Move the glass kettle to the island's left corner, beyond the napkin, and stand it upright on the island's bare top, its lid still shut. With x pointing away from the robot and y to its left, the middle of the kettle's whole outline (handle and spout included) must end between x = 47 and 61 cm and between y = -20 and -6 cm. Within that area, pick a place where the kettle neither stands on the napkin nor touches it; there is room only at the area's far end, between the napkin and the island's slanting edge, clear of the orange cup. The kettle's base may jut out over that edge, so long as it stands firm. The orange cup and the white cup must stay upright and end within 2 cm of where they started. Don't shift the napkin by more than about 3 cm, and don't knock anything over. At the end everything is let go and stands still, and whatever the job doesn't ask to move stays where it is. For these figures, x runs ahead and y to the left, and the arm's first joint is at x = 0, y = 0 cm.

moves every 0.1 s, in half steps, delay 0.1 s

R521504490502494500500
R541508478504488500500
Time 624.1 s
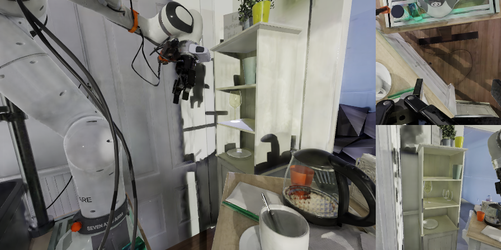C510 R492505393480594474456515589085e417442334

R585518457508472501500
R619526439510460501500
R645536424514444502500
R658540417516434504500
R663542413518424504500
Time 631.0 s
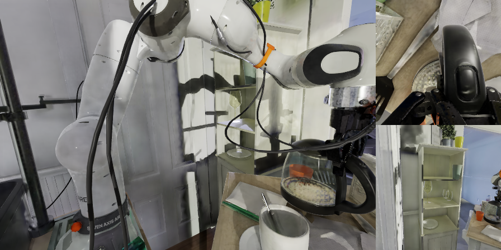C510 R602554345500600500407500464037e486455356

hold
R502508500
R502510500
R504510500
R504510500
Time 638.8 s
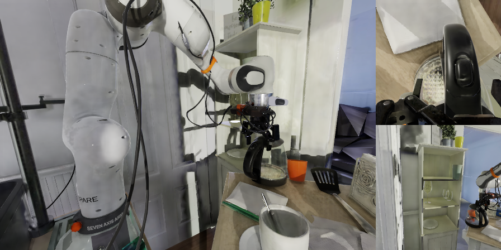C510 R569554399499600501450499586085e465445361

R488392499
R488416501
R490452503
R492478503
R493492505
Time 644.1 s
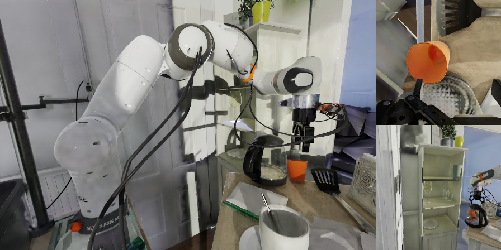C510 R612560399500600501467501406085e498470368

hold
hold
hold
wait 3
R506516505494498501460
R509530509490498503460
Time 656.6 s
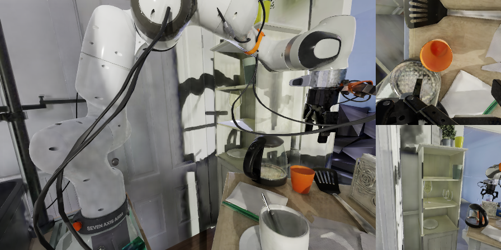C510 R605541376502599512473512405086e487455345

R494502503
R496502504
hold
R502502502
R504502502
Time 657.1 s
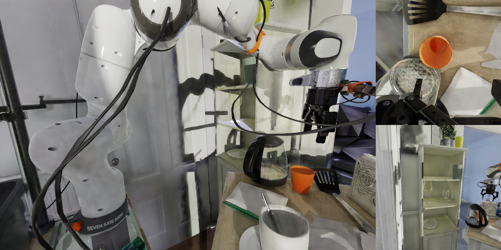C510 R604541376500599513472512405086e487455345

hold
hold
hold
hold
hold
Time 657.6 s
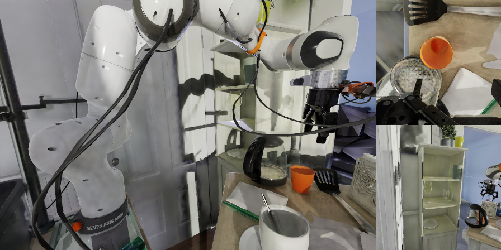C510 R605541376499599513472513405086e488456344

hold
hold
hold
hold
hold
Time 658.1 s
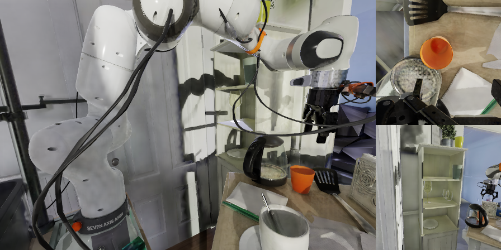C510 R605541376499599513472513405086e488456344

hold
hold
hold
hold
hold
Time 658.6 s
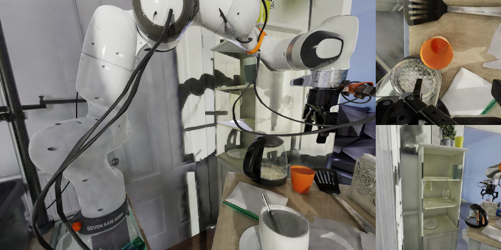C510 R605541376499599513472513405086e488456344

done
